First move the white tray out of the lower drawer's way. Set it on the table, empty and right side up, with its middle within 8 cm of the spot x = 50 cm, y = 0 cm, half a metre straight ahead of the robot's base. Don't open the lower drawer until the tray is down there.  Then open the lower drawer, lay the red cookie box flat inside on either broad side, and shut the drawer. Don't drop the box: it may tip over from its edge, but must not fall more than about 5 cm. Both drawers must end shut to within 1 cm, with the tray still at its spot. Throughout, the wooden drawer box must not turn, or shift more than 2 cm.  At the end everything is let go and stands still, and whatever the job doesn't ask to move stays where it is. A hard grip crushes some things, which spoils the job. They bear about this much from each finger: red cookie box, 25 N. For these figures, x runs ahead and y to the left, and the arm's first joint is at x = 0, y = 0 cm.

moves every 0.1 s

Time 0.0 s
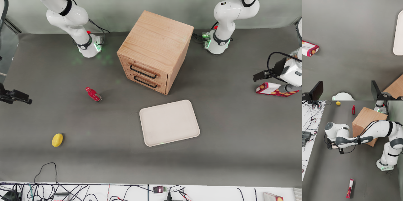C570 R626664336501598519402505480089e623595441

R497504498500501501500e500500498
R487514493500503505500e500501494
R473528485499506510500e500503488
R462540479498508515500e500504482
R453548476497508518500e501506478
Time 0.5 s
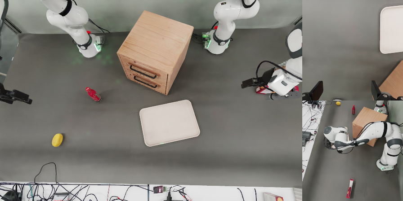C570 R613677330486597519401487490089e623596435

R448553475496507521500e502508475
R446556475495505523500e505510473
R448557476494503524500e507511472
R451555477492500524500e509513472
R456553480492496522500e510514474
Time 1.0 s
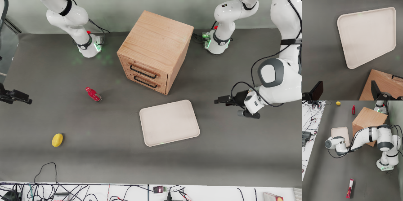C570 R585707318447584511415447499089e626602421

R465551483492493519500e511514475
R473548487493491515500e512515477
R480545490494489512500e513515479
R487542495496489510500e513514482
R493537499497490507500e512513485
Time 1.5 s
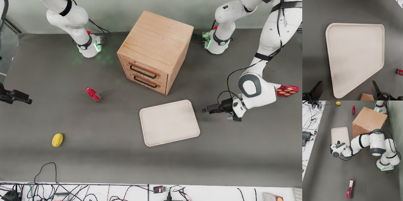C570 R574733313428569492431428491089e632610409

R496530501498491504500e511511489
R497521503498493502500e508507493
R499511503499497501500e505504497
R500503500e502501499
R500499498
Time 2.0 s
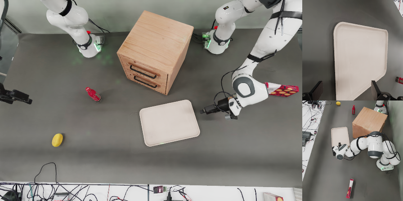C570 R573740314427567486434426487089e635613406

hold
hold
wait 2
R498509500500499500460
R496519500500499500460
R495525500499500500460
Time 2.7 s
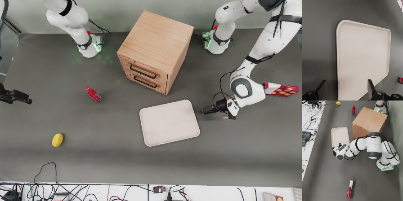C570 R572746315427567486434426486073e636616403

R495523498499500500460
R496520498500499500460
R495521499500499500461
R497513499499500500470
R497508498499500500479
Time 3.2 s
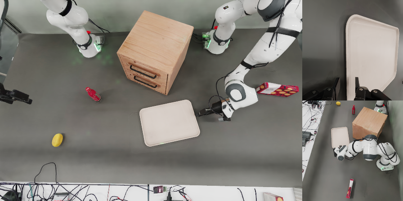C570 R570755315427567486434426486032e637622397

R496507498499499500488
R494510498
R494509498
R494503497
R494501498
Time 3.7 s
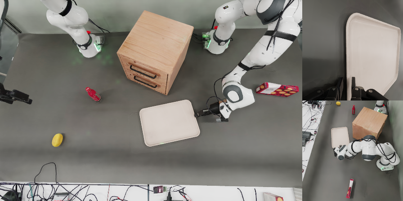C570 R567758314427567485434426486020e637625395

R493501498
R494501497
R494501498
R494501498
R496501499
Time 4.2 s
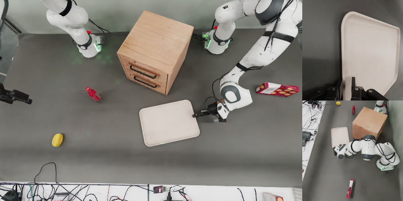C570 R564758313427567485434426486020e636626394

R498501499
R499501499500500500480
R500501499500500500480
R499500499500500500482
R499499499500500500491
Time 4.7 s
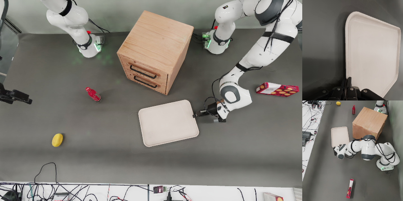C570 R564759313427567485434426486006e636626394

R500499500500500500495
R501500500500500500494
R501500500500500500494
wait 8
R511495503499501504494
R522491505498501509494
R533489507498502510495
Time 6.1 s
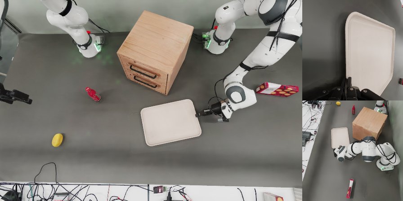C570 R571757314423561485440421488005e640625396

R533492507499502507495
R528495507500503503495
R528497508500503501495
R532498508
R533499508500502501495
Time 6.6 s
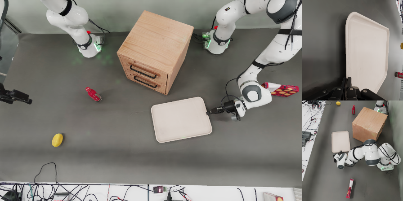C570 R586755317420558487443419490005e648624399

R531499508500503501495
R531499508500503501495
R532498506499503501495
R532498507499503501495
R532499507500503500495
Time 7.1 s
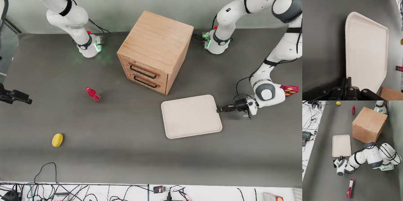C570 R606755321419558490443418493005e654624403

R531499507500503500495
R531498506
R532499507500503501495
R533499507500503501495
R532500506500503501495
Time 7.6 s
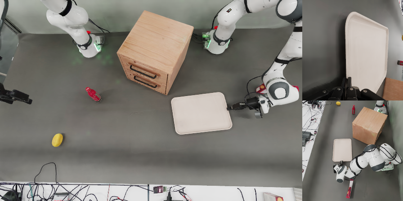C570 R624755325419558493442418495005e659624405

R531500506500503501495
R531500506500503501495
R532500506499503500495
R533500506499503500495
R532500507500503501495
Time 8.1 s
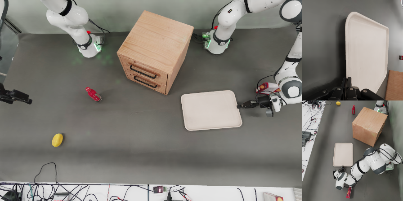C570 R641755329419558496442419497005e665627407

R532500506500503501495
R531502505500503500495
R529502505500503498495
R525503504500502496495
R522505504500502494495
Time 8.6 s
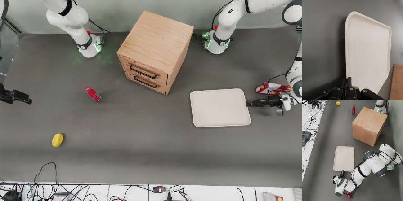C570 R657756331421561499439421499005e669630407

R517506504500502493495
R514505503500502493495
R507503502500501496495
R502502501
R500503501499500499523
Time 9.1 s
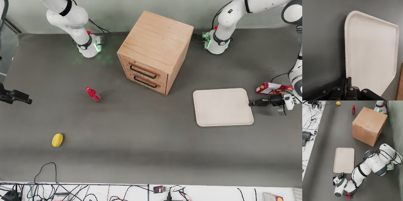C570 R662757332425567501433425499006e668629407

R500502500499500500523
R500501500499500500523
R500500499500500500520
R499500499500500500511
hold
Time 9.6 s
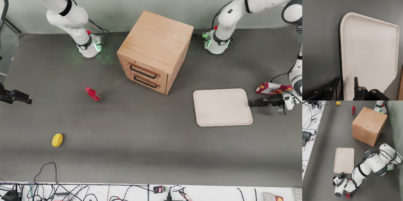C570 R662757332426567500433426500028e668629408

hold
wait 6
R507496500
R515493500
R514477501
R506464501
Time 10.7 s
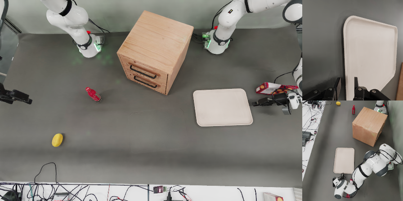C570 R666754332426567500433426500028e669628409

R496452500
R492449501
R491450502
R492451502
R495471501
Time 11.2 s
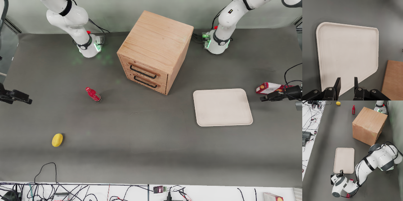C570 R663726332426568500432426500028e661615417

R498492501
R499505500
R500502499
R500497499
hold
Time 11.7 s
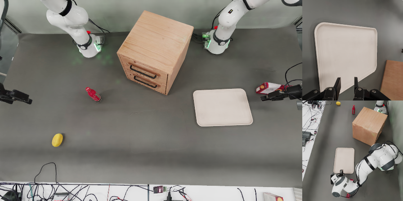C570 R663726332426567500433426500028e660615417

hold
hold
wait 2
R490503495500503501500e501504495
R460510482500510504500e500513482
R417520468500518507500e496526464
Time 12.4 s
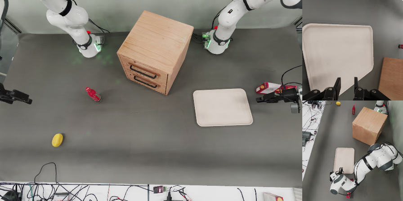C570 R650728328423563508437423507028e659619412

R378527461500525510500e489539450
R350527469500528513500e480549444
R333521485501529517500e470557443
R324515506501529519500e459563448
R327507525502527520500e450565456
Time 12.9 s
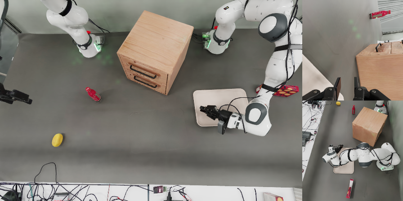C570 R562739324422538550476408532028e643645386

R344500539503523520500e446563468
R370495547505518518500e448558479
R399494545505514515500e454549489
R430494537505510511500e465537495
R463497521503505506500e479523499
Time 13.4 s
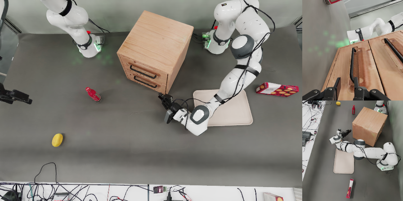C570 R503736347432511573512404526028e619670377

R491499505e495508500
R504499498
R503501500
R499502503
R499502502
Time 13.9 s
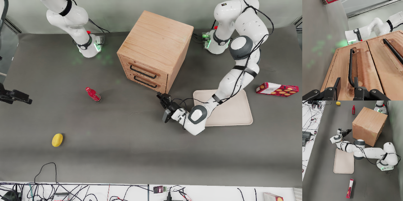C570 R503736348432511573513404526028e618671377

hold
hold
hold
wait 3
R494501509
R488503519
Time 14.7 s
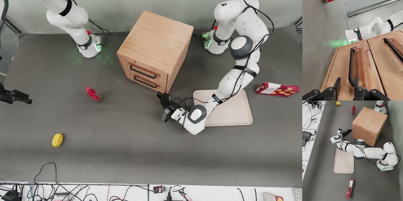C570 R503736349433511573513404526028e618671377

R482504524
R483502522
R487501517
R489501515
R492501511
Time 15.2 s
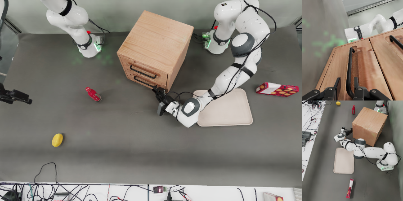C570 R494738361433511573513404526028e618668377

R493501508
R494500506
R493500506
R495500504
R498500501
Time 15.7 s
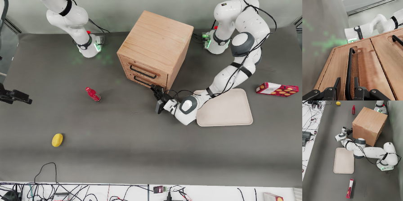C570 R492738363433511573512404526028e617667377

R500499500500500500471
R500499500500500500471
R500499500500500500474
R500500501500500500483
R495501490500500500489
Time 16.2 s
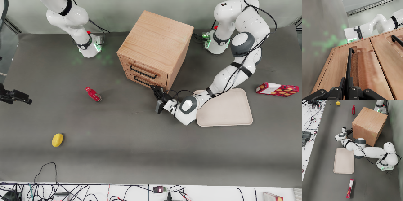C570 R492738363433511573512404526011e616668377

R490501479500500500489
R485501469500500500489
R485501469
R486502471
R486502472
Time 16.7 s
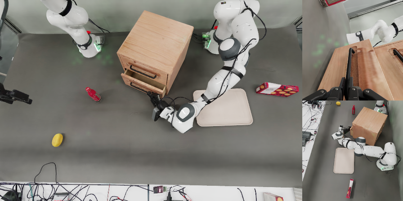C570 R485738350433511573512404526011e605678379

R489501478
R492501483
R496501492
R498501497
R500501501500500500514
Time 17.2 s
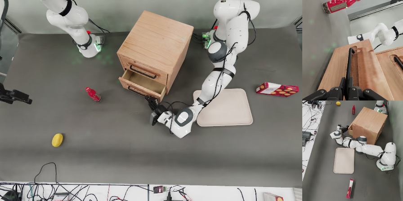C570 R483738344433511573512404526011e596688383

R500501501500500500513e499494499
R507501495500500500513
R514499487500499500506
R521493483500498496484
R521489484499497492484
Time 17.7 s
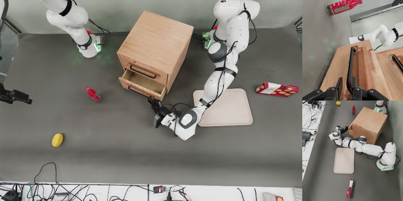C570 R488737339432514572508404526017e598684382

R514479490498495487486
R509474494497493484495
R507475497497492483500
R507476496498492483500
R507476495498492483500e502448513
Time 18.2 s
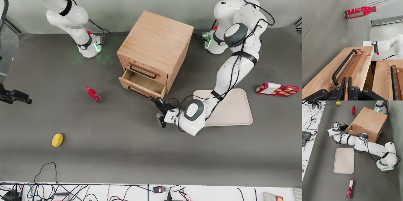C570 R493724335431538562476408530008e608654381

R506476496498492483500e498452516
R506478501498492483500
R506483505498492484500
R506490513497492484500
R505491518497492483500
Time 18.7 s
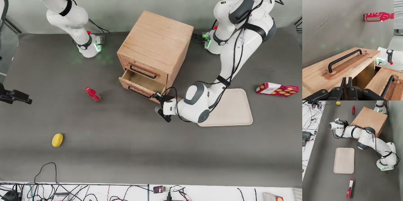C570 R496714338439561550445421529008e608631391

R503494522498493485500
R503498518498495489500
R504502513499496492500
R503501509499496493500
R501499505499498496500
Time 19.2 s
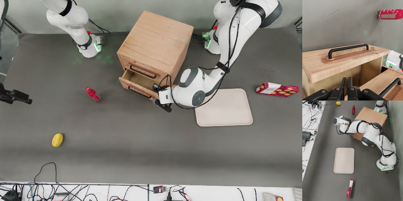C570 R496713346447572545431432526008e606620401

R501499504499498496500
R503500503500497496500
R502499505499498496500
R501498506499498496500
R502500505500497496500
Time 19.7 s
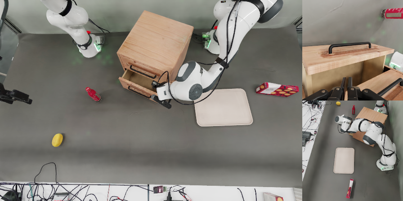C570 R496712350451576542426438525008e605616404

R502500504500498497500
R502500501
hold
R501500498
R501499498
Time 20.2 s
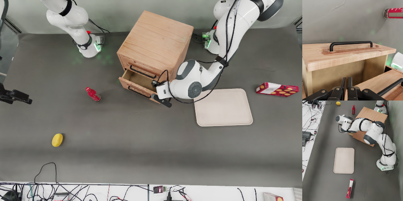C570 R497712351452577542424440524008e604615405

hold
hold
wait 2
R496510503
R492520505
R489527505
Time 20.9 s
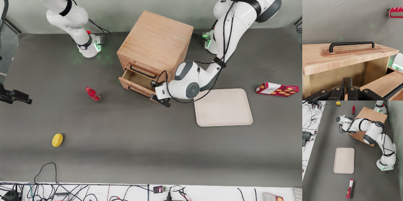C570 R496716352452577542424440524008e603616405

R490525503
R494514499
R495507496
R495502491
R495502490
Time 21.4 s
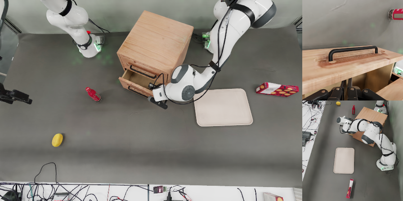C570 R492723351451577541424439524008e601621401

R492502482498500500500
R488502474496500501500
R484502467496500502500
R484502466496500502500
R484502466496500501500
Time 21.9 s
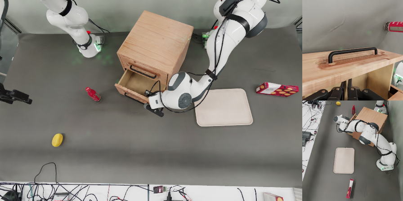C570 R485723338449578537426439528008e596630396

R484502467496500501500
R484502466496500502500
R483502466496500502500
R484502467496500502500
R484502468496500501500
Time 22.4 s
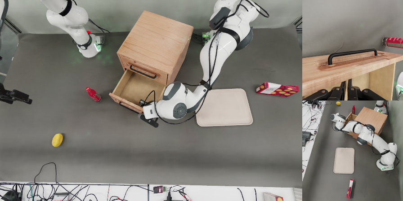C570 R477724321447579531428439532008e589644391

R488502474497499501500
R491501481498499501500
R503489493
R512477499
R522465506500500500540
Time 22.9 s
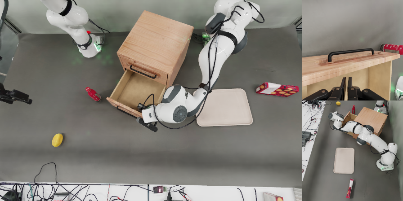C570 R477718316446579528428439533009e588648391

R524465509500501500540
R528466513500501500540
R530464515500500500540
R533462516500500500540
R532463515500500500532
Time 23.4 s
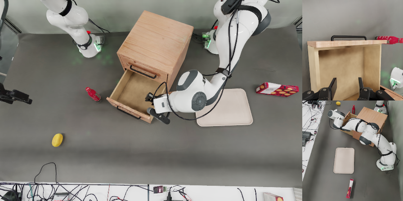C570 R492697322446579528428439534048e599627397

R517481509501500501524
R504497504501500501516
R496506500500500501507
R498502499
R501498499
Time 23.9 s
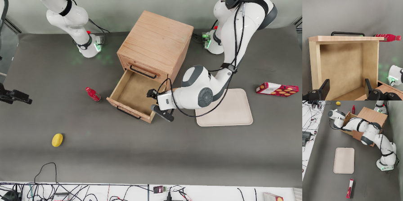C570 R495694324446579528429439534068e602622399

hold
hold
hold
hold
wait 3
R509503495500498498500e502499500
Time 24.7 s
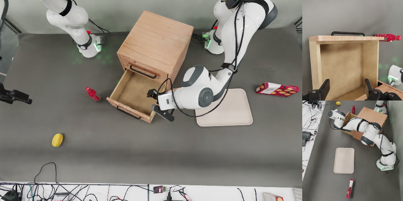C570 R495694324446579529429439534068e603622399

R534510482500492493500e509493503
R572518466499483487500e519485509
R610522457499475482500e529476516
R642523458499468478500e534471523
R667523467499463476500e534470530
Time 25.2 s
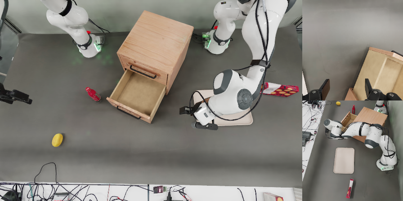C570 R549705303464593507407465496068e615613406

R601512486499478486500e519481521
R609509499499477487500e517481526
R652511509500462482500e520478535
R633507512499474487500e520480531
R617501532499475490500e514482535
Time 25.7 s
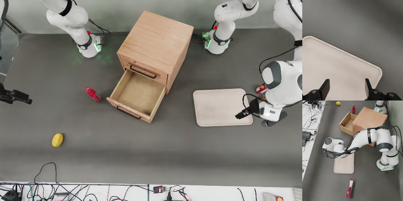C570 R618710304489599495416488448068e628602422

R623504548499462486500e508483539
R615503544499474489500e510486534
R594500555499477493500e505488535
R582503564500468492500e499490534
R616505593499465490500e500488546
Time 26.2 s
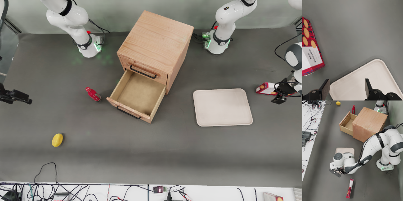C570 R678712336512599495459501409068e631596438

R580502584497473493500e494491543
R535503554499481495500e493495528
R520502530500489497500e497498514
R510500512499496499500e499499505
hold
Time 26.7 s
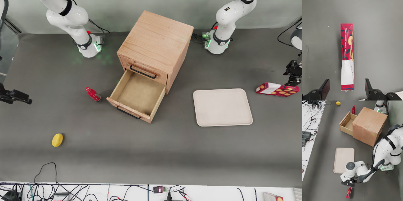C570 R695713357519598497483501402068e629594450

R498499499
hold
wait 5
R504509501499500495500
R508517501499499490500
R511529500498499484500
